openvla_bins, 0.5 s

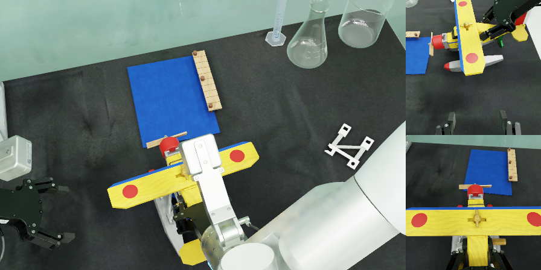R -14 100 775, -28 -27 92, 93 -31 19, 30. L -213 119 758, 70 21 69, 25 83 -51, 70. Camera 821, 0 -53 -85

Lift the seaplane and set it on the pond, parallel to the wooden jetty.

128 127 128 128 128 128 0 128 128 128 128 128 128 254
